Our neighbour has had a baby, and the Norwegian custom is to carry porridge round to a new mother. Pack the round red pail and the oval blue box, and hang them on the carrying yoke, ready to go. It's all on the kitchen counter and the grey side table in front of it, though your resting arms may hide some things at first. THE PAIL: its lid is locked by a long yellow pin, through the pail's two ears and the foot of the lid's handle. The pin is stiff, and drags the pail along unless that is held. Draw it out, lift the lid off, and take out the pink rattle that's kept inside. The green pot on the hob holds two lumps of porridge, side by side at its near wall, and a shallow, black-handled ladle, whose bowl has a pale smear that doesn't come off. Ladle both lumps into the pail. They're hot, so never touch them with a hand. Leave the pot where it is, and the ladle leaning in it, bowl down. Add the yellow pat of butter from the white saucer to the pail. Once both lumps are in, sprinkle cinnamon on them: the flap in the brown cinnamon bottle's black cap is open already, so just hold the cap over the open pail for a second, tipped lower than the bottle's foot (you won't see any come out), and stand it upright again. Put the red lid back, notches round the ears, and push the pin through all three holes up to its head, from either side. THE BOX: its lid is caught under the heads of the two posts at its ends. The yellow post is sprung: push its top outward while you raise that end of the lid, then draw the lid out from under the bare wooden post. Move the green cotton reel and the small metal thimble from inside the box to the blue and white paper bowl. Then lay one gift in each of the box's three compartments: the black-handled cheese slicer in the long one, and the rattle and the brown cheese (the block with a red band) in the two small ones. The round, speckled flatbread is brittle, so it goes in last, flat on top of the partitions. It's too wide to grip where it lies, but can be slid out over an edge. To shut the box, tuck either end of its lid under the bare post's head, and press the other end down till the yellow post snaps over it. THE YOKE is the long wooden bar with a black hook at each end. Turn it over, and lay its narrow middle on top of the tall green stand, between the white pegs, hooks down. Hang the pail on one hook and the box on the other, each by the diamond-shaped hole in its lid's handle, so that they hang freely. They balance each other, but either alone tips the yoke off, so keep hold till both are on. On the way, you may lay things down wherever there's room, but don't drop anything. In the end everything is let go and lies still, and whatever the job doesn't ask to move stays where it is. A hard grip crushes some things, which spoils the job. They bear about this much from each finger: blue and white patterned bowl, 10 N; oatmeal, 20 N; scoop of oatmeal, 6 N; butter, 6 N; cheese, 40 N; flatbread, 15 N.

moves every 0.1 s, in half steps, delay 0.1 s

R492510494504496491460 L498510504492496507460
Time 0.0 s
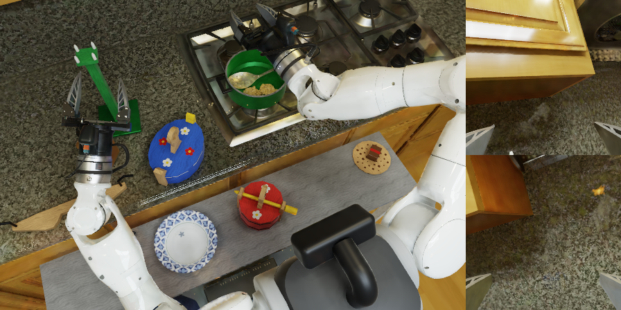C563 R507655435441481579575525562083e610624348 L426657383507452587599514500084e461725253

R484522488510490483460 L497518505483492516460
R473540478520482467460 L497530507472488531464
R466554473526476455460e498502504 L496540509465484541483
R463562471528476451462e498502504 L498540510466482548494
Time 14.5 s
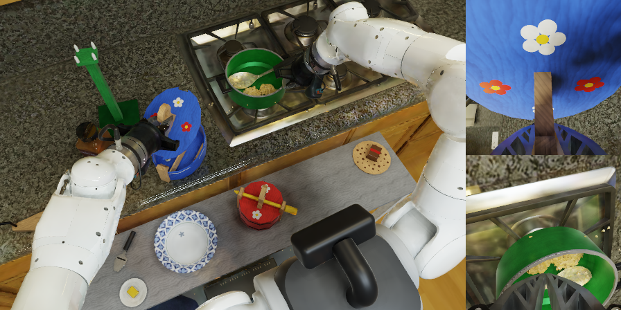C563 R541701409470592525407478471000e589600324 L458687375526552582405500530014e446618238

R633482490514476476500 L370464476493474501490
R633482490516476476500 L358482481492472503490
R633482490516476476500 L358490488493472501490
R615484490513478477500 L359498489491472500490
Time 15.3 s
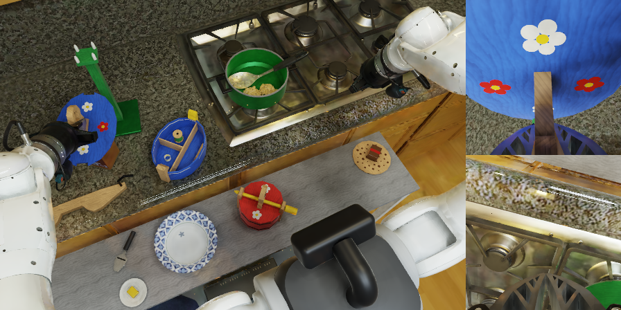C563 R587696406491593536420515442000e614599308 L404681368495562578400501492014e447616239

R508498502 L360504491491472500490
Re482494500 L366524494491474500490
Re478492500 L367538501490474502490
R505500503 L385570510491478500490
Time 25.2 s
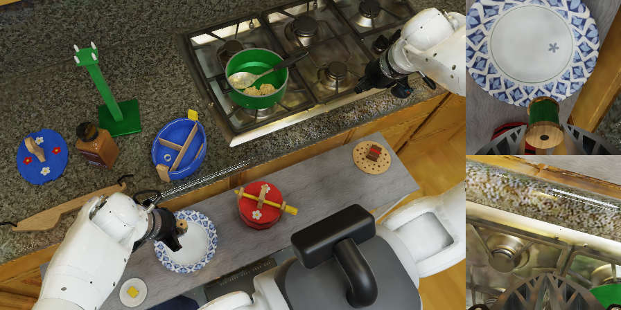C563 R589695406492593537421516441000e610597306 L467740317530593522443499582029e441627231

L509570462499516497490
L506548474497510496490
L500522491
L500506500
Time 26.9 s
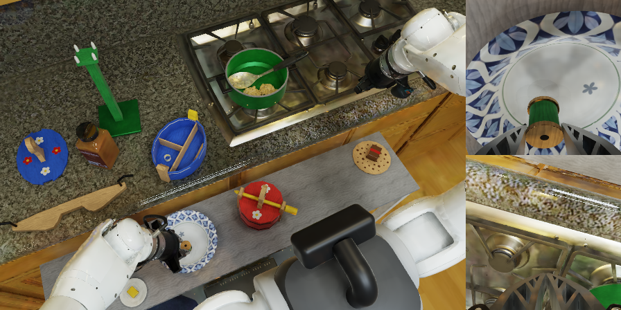C563 R589695406492593537421516441000e610597306 L467762310533593518452500588029e434638235

L501534498
L501524498
L498512499
hold
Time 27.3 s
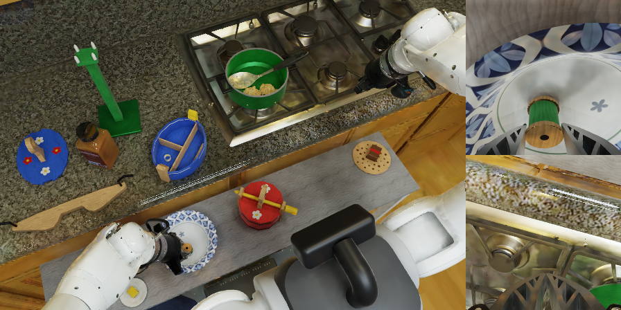C563 R589695406492593537421516441000e610597306 L467768309533593518452500588029e432642237

L500500500500500500524
L500500500500500500524
L500500500500500500516
hold
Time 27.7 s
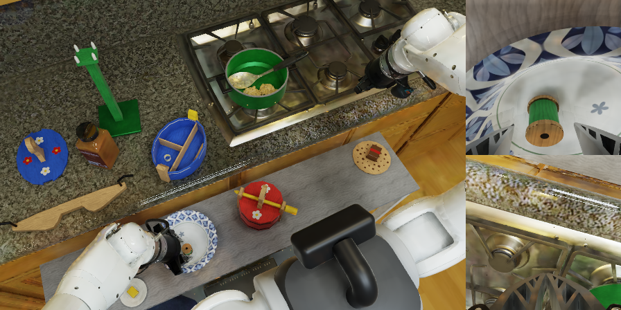C563 R589695406492593537421516441000e610597306 L467768309533593518452500588051e432643237

hold
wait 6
L500478500
L500458500
L508426515499490502500
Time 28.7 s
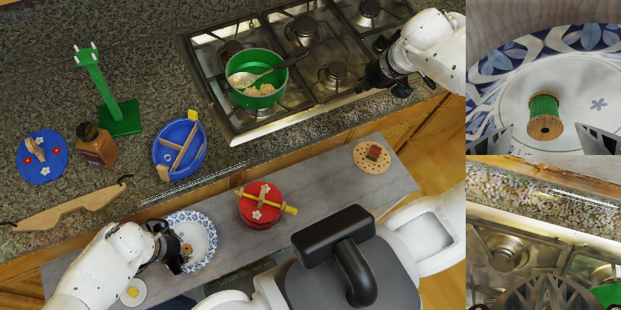C563 R589695406492593537421516441000e610597306 L467766309533593518452500588051e433641236

L518406526496480500500
L535402552493462501500
L544406574490446502500
L545414579490444502480
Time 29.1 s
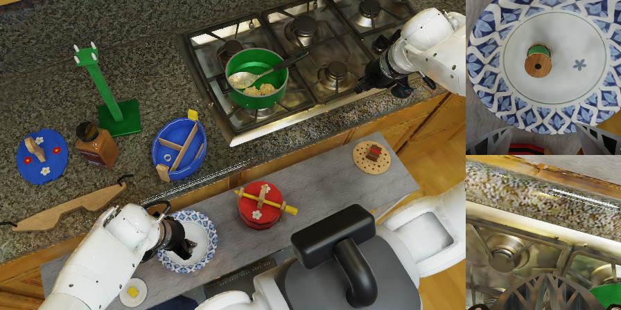C563 R589695406492593537421516441000e610597306 L472748317529594520432505573051e436633235

L536426579488444501480
L519440576488442501489e528428580
L509446575488438501500e556398591
L495454575485434504500e576392596
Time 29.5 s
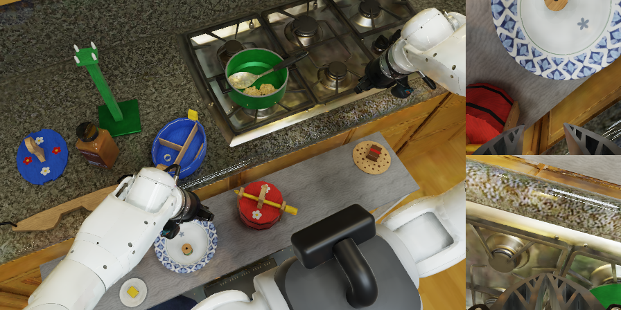C563 R589695406492593537421516441000e610597306 L479735331522595522409512539032e439626245

L487458578485430504500e591400598
L480462579485428504500e600414596
L473468576485430504500e602434593
L466476572485436504500
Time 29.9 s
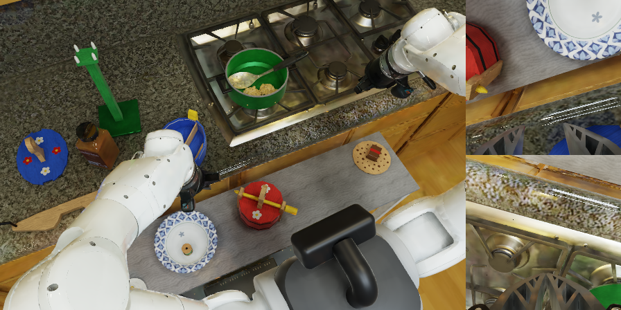C563 R589695406492593537421516441000e610597306 L478727345512597519402514490032e455609263

L462482566488438503500
L453490562488438503500
L447496561485438504500
L437504559486436502500
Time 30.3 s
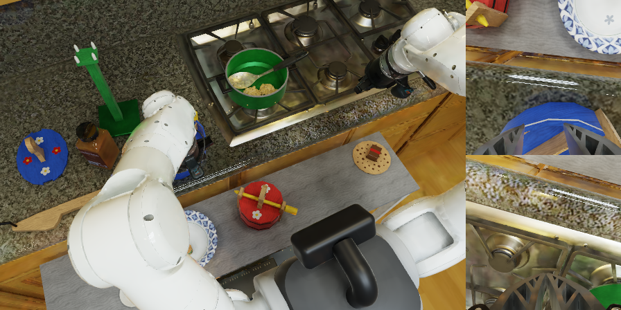C563 R589695406492593537421516441000e610597306 L471724358505599512417511445032e471605280

L432510559488436503500
L425516551488442503500
L429520548488448501500
L443518535490462502500
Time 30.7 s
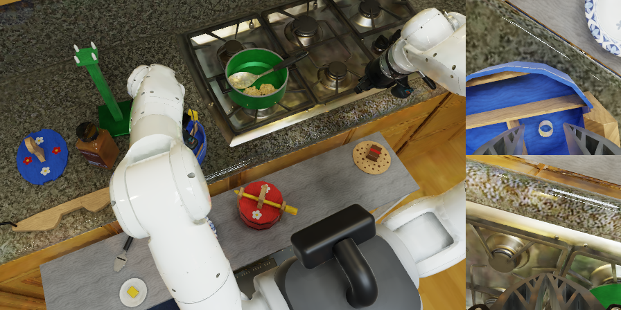C563 R589695406492593537421516441000e610597306 L459726368502600503449503414032e476613295

L462514524495476502500
L483506512499488502500
L494502504
hold
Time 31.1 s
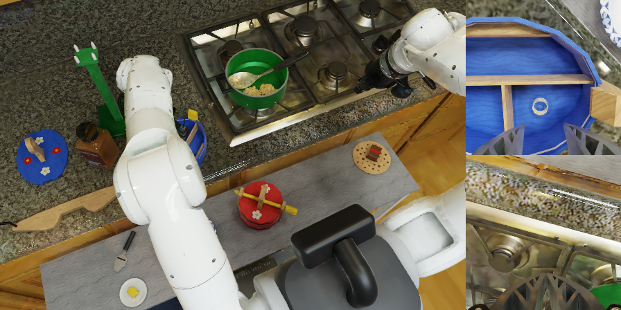C563 R589695406492593537421516441000e610597306 L452728372500600500463500407032e474620301

hold
L496516503
L493532506
L492548507
L492554507
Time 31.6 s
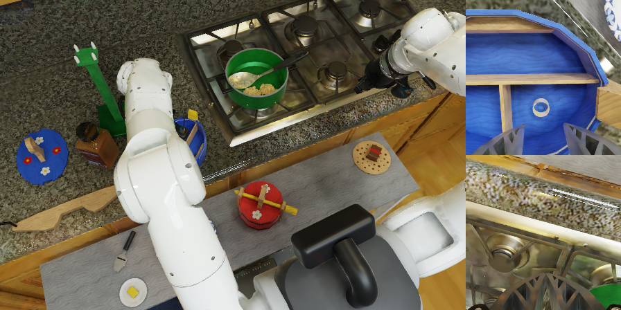C563 R589695406492593537421516441000e610597306 L451732373500600500463500407032e474622303

L496552503
L498546499
L500532500
L501524498
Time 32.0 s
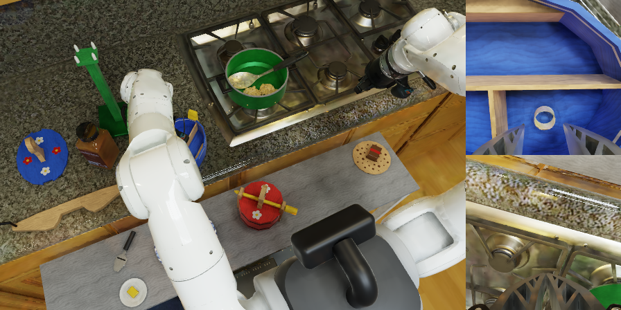C563 R589695406492593537421516441000e610597306 L450741373500600500463500407032e473627305

L500512500500502500478
L500506500500502500478
L500502500500500500488
L500502500500500500495
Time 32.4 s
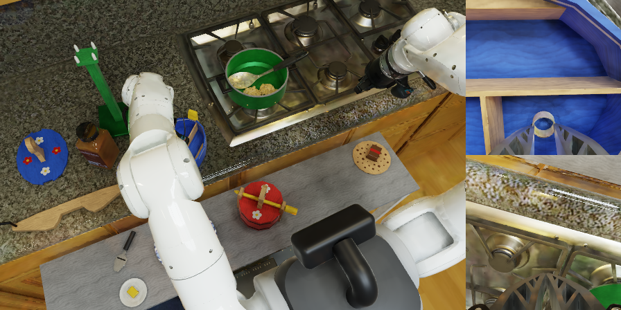C563 R589695406492593537421516441000e610597306 L450743373500600500463500407016e472628306

L500502500500500500495
L500502500500500500495
L500502500500500500504
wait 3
L503480499
L503460499
L517432488500504500500
L529416476500508500500
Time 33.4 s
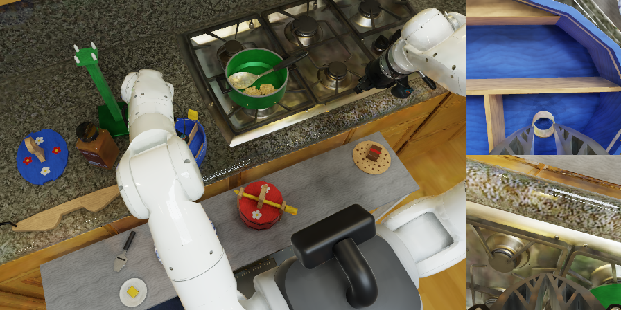C563 R589695406492593537421516441000e610597306 L451739372500600499462499407016e473625304

L555416453502514501500
L575424436502520501500
L576446423500522500500
L568462422500522500500
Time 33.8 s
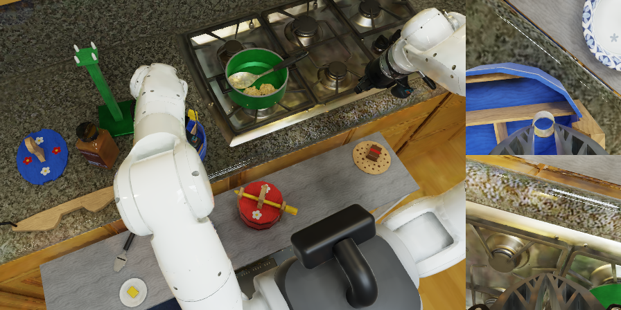C563 R589695406492593537421516441000e610597306 L462725362500600500453500412016e478611293

L548500412500522500500
L533528407501522498500
L514564400498518499500
L498582406498516499500
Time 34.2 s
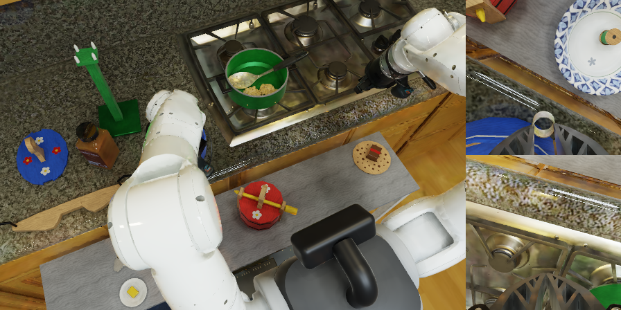C563 R589695406492593537421516441000e610597306 L470727346500600501439500420016e480602282

L488596408496516498500
L484600413498514499500
L487592421498512499500
L490578429497510496500
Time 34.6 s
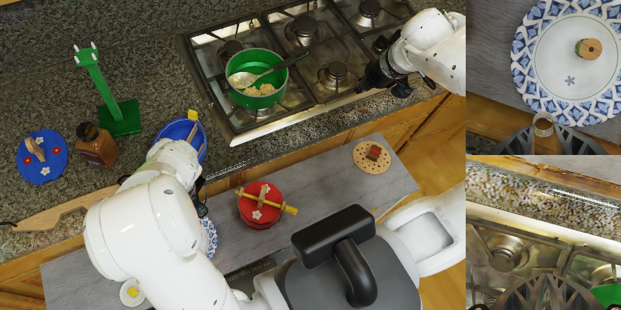C563 R589695406492593537421516441000e610597306 L467746329499600501430500428016e474604280

L492554452497506496500
L494536466
L497516488
L500504496
